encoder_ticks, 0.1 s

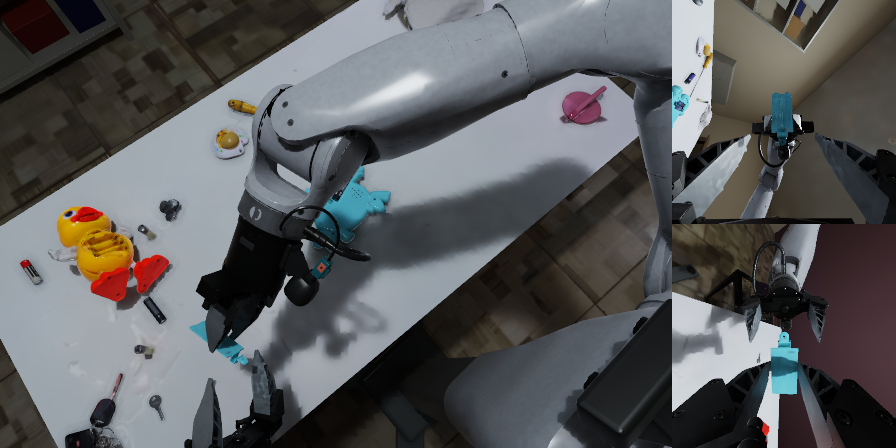R joints 33 -80 -28 -88 33 -40 17, 313 235 244, -28 81 -52, 1 54 84, 28. L joints -10 46 45 -132 -158 47 -32, 272 243 240, 72 -59 37, 0 53 85, 81. Camera 211 157 747, 23 -20 -95, -66 -75 0
2418,1134,1730,1050,2420,1594,2244,28,1938,2569,2558,545,253,2581,1681,81

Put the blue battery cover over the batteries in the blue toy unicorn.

2419,1135,1727,1047,2422,1606,2247,18,1938,2570,2559,544,253,2580,1681,83
